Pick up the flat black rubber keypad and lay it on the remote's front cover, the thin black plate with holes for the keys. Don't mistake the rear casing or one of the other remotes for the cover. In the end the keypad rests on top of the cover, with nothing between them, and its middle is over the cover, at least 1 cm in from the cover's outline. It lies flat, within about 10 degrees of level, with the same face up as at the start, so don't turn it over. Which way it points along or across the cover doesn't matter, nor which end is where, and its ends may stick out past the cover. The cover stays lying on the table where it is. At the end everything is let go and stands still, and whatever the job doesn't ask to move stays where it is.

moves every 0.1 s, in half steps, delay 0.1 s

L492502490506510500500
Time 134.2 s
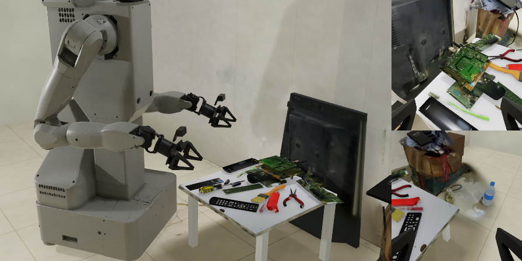C521 R503673624589534469466502406089e355665684 L544675741588537469467500406089e392665789

L483504476513518502500
L475508466520528503500
L471508461522532503500
L472510463524534502494
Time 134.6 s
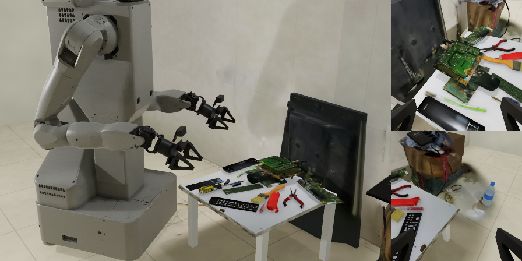C521 R503673624589534469466502406089e355665684 L540677735582542460452510413089e396664798

L473510465524534502494
L473510467524534502494
L475510466525534499500
L478508468525534499500
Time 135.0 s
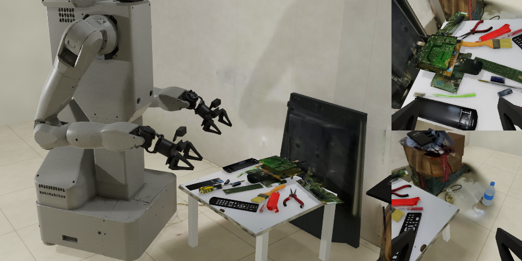C521 R503673624589534469466502406089e355665684 L534680730572550452436521426082e403662812

L478510468524534502500
L479510471523532500494
L481512471523532500494
L481514471524534502495
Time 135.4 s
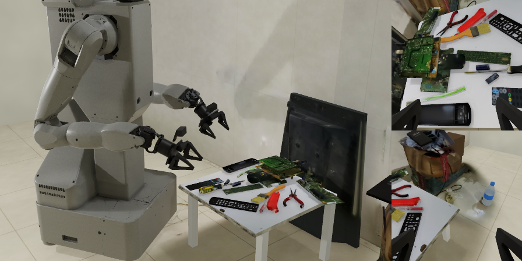C521 R503673624589534469466502406089e355665684 L528683722558560445420532450076e418659825

L484514472525534499500
L487514477525532499500
L486516478525532499500
L488516479523532500494
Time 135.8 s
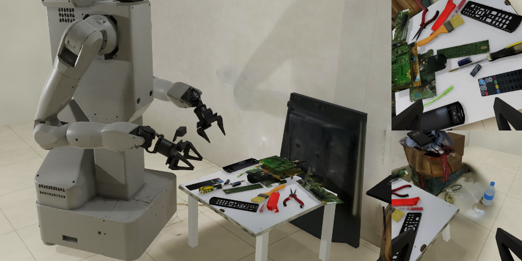C521 R503673624589534469466502406089e355665684 L524686717546569444411536472074e432655832

L491516480523532500494e582486511
L493518481525532499494e581490501
L492518477525530499500
L489518476523530500500
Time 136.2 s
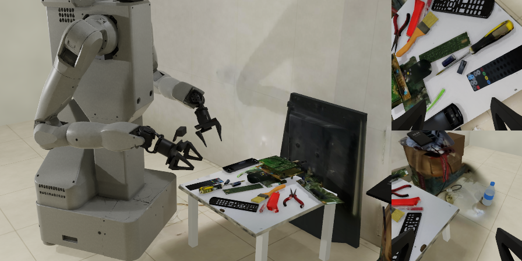C521 R503673624589534469466502406089e355665684 L518691711530580448407537503066e449652834

L498516482523530500500
L500516483523532498495
L500518481523532500495
L497522480523532500500e560502466
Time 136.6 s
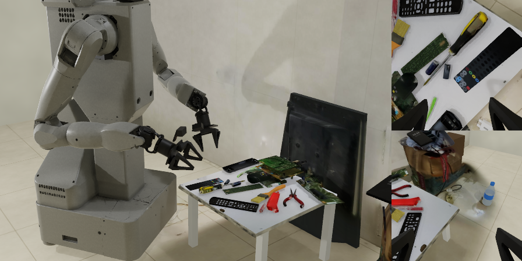C521 R503673624589534469466502406089e355665684 L515696708520587456410534526063e462650832

L499522479523532498500e553506460
L495522474521532499500
L484524472522532503500
L498520475522532501500
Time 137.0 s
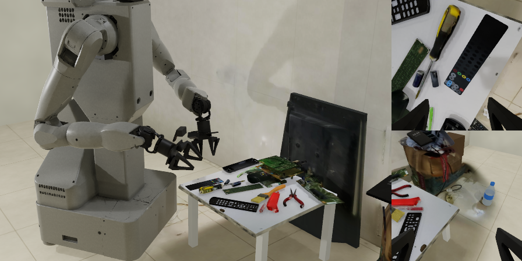C521 R503673624589534469466502406089e355665684 L511703706509595470420524554061e474650825

L502520476522532501500
L500524477522530501500e542508445
L494526477522530501500e534510445
L494514479511520500500
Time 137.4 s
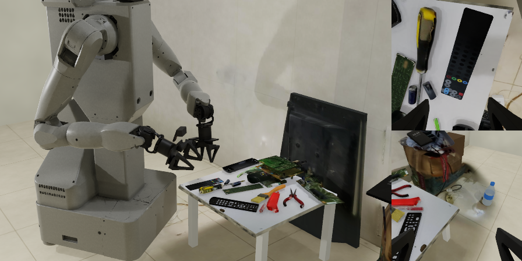C521 R503673624589534469466502406089e355665684 L512707703504598483432515571061e482650818

L491514482511516502500
L495514487511516500500
L497518491513516500500
L497510486509514501500
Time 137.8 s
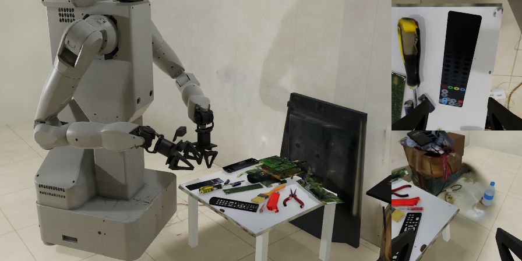C521 R503673624589534469466502406089e355665684 L510712701501600492442507581061e486651812

L498508488509514501500
L499512490509512501500e528492477
L495512491509512501500e529490479
L499508492507512502500
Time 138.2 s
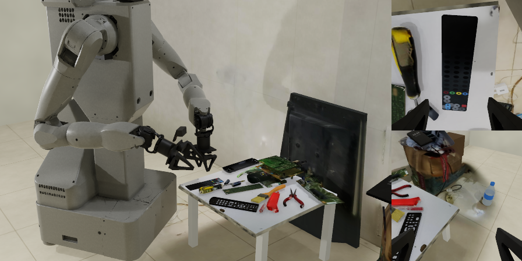C521 R503673624589534469466502406089e355665684 L508715700500600499449501586061e489651808

L504500492504506501500
L500500494
L497500497
L495502498
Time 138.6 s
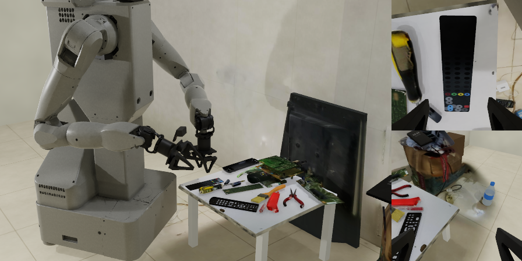C521 R503673624589534469466502406089e355665684 L509715699500600500451500587061e491651806

L497500499
hold
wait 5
L504528501500502500500
L509552501
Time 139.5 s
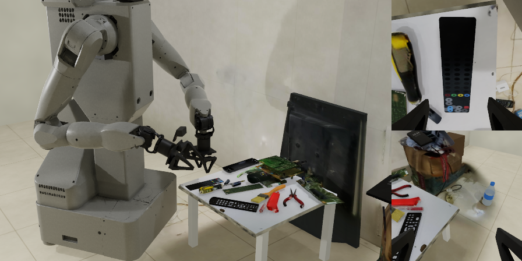C521 R503673624589534469466502406089e355665684 L510716699500600500451500587061e491651805

L508550504
L501540504
L496536499
L495534498
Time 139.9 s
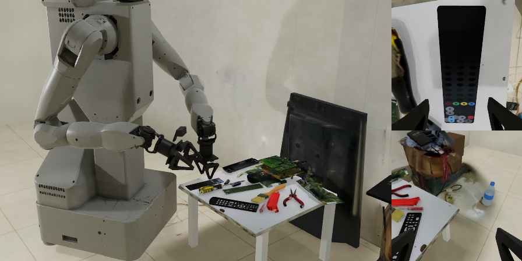C521 R503673624589534469466502406089e355665684 L512724699501600500451500587061e490652804

L494528500
L496522501
L498520501
L498514501
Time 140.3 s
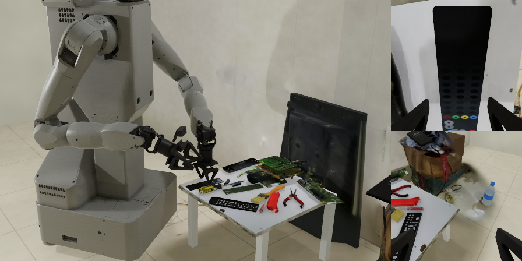C521 R503673624589534469466502406089e355665684 L512729700500600500451500587061e489653803

L497514499
L495516498
L496518499
L494512500
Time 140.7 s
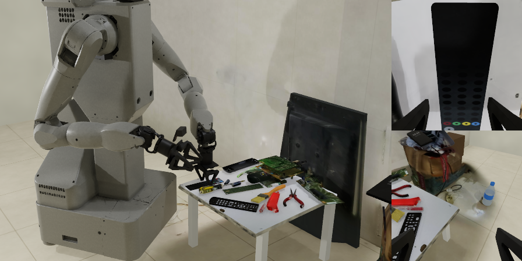C521 R503673624589534469466502406089e355665684 L511731699500600500452500587061e489654803

L496506501
hold
hold
hold
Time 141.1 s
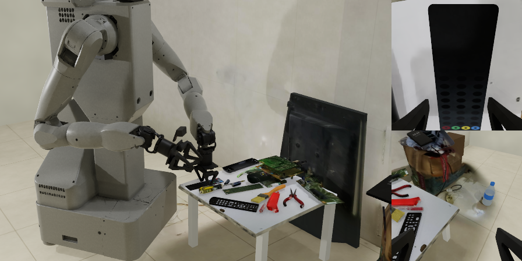C521 R503673624589534469466502406089e355665684 L511732699500600500452500588061e488654803

L498504501498502501472
L497504499498502501472
L499504503500500500484
L499504503502500499486
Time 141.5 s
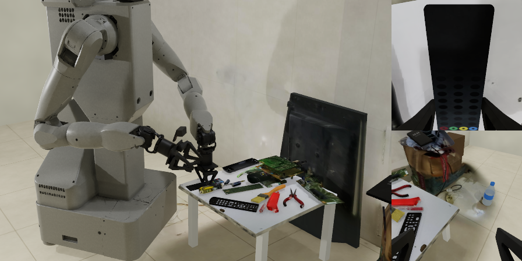C521 R503673624589534469466502406089e355665684 L511732699500600500453501588048e488654803

L499504503500500500486
L499504503500500500486
L499490503
L499476503
L498442501
L504410501
L510434499
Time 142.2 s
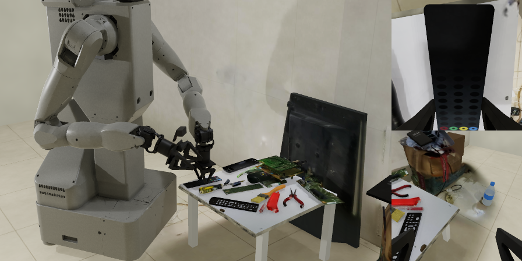C521 R503673624589534469466502406089e355665684 L507725700498600501453498588048e489653804

L520466497
L513490502
L504494505
L505494502
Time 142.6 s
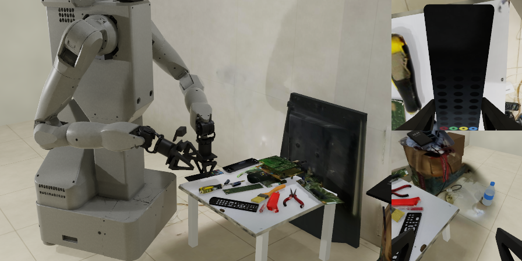C521 R503673624589534469466502406089e355665684 L510721699500600499453501588048e491652805

L505494502
L505494502
L504496501
hold
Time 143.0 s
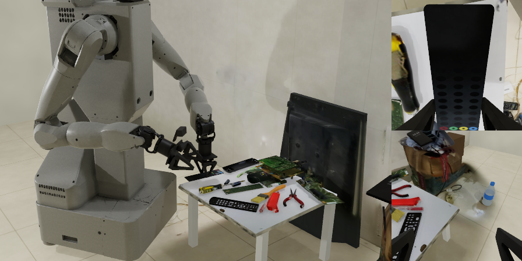C521 R503673624589534469466502406089e355665684 L510721699500600500453500588048e491651805

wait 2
L515492476500510500490
L528486454500522500490
L541480430497526499490
L542476417497524499490
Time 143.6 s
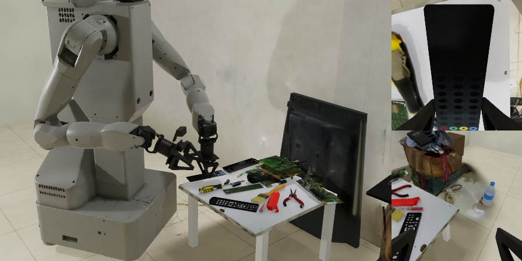C521 R503673624589534469466502406089e355665684 L515720694500600501463499593048e494651799

L535480426497522499490
L532486429498522501490e540484433
L534490430498522501490e540482433
L543488431499522498490
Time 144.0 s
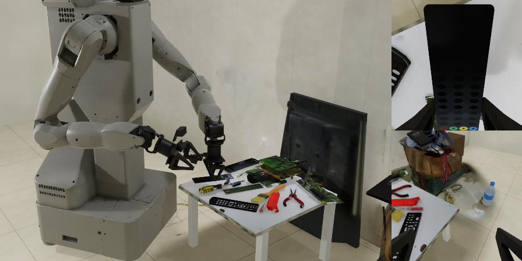C521 R503673624589534469466502406089e355665684 L520718682498600501477498597048e501649787

L545486424497522497490
L539490424497524499490
L532496429498524501490
L530500430498528501490
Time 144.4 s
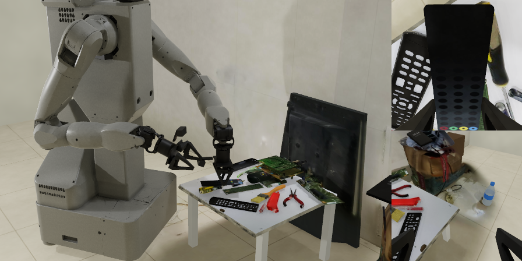C521 R503673624589534469466502406089e355665684 L529717670500600500493500600048e506646774

L536504428500530500490
L527504444499522498490
L523510445497526499490
L518518451498532501490
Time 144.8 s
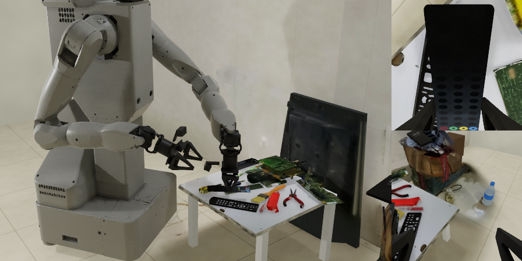C521 R503673624589534469466502406089e355665684 L535718659499600499511501599048e508644763

L517518471502522499490
L510514473500520500490
L506520475498522501490
L508526480500522500490
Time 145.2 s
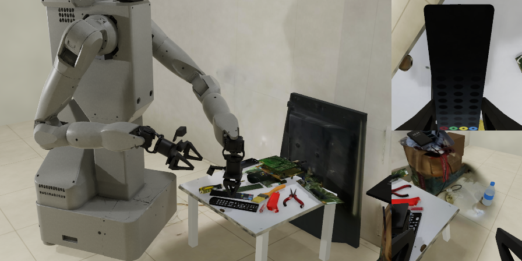C521 R503673624589534469466502406089e355665684 L538723655499600500527500596048e509642756

L503516486500514500490
L500510489500508500490
L499510490
L499512492
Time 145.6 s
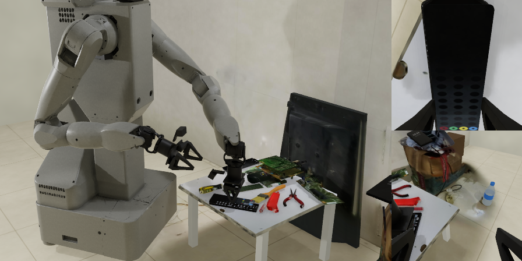C521 R503673624589534469466502406089e355665684 L539727654499600500533500594048e508642753

L497514492
L497514492
L495514493
L494510494
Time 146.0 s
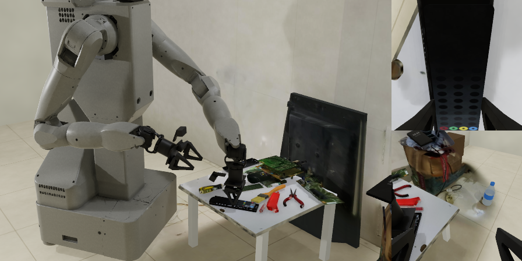C521 R503673624589534469466502406089e355665684 L540729653500600500533500594048e508642752

L494504494
L495500493
L496500495
L496500495
L496500495
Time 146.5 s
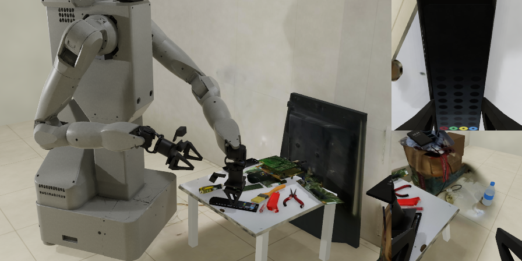C521 R503673624589534469466502406089e355665684 L539730653500600500533500594048e508642751

L497500497
hold
hold
hold
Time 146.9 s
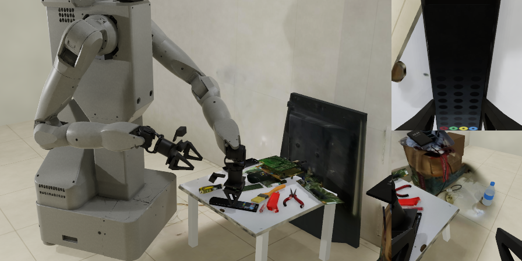C521 R503673624589534469466502406089e355665684 L539730652499600500534500594048e508642751

L501502504
L502502506
L502504506500502500514
L503502503500502500512
L501502504500500500510
L503500503
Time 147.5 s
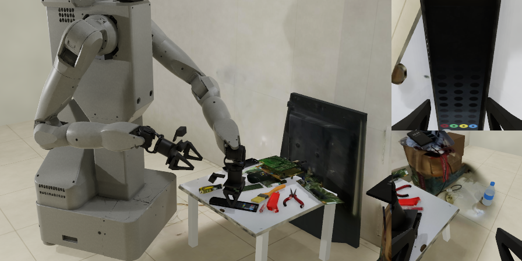C521 R503673624589534469466502406089e355665684 L539730652499600499535501594058e508642751

L503486503
L503470503
L503432503500498500516
L503402503499498498516
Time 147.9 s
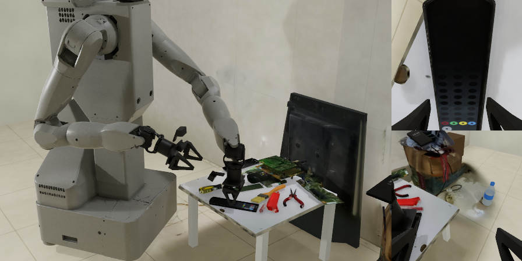C521 R503673624589534469466502406089e355665684 L537727653499600500535500594062e509641752

L509386501497500499524
L513390500499500498516
L510436503499500498509
L507478502
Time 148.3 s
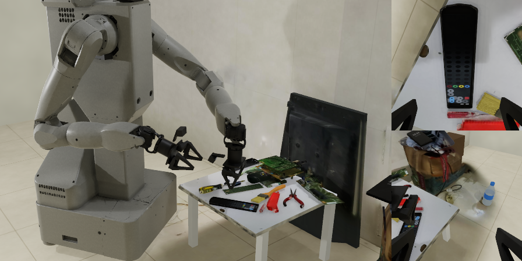C521 R503673624589534469466502406089e355665684 L539704652500600500535500594088e513637757

L501500504
L498508507
L500506506
L501504504
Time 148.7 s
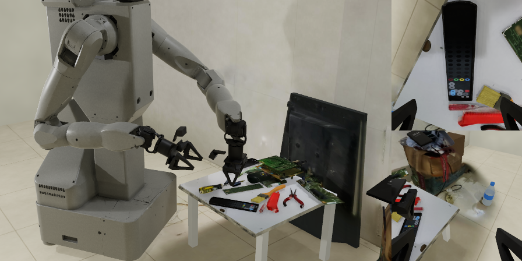C521 R503673624589534469466502406089e355665684 L539704652500600499535501594088e514636757

L501502504
hold
hold
hold
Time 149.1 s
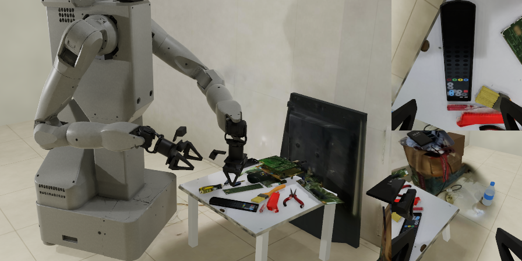C521 R503673624589534469466502406089e355665684 L539705653500600500535501594088e514636758

hold
hold
hold
hold
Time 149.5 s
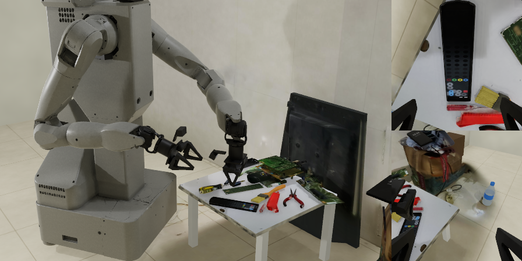C521 R503673624589534469466502406089e355665684 L539705653500600500535501594088e514636758

hold
hold
hold
hold
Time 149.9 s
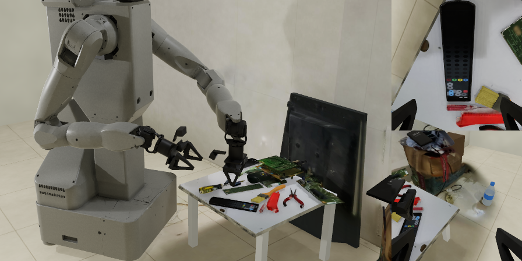C521 R503673624589534469466502406089e355665684 L539705653500600500535501594088e514636758

hold
hold
hold
hold
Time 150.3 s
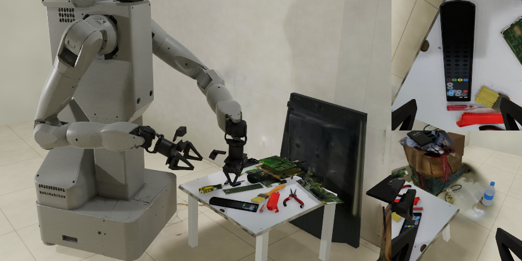C521 R503673624589534469466502406089e355665684 L539705653500600500535501594088e514636758

done
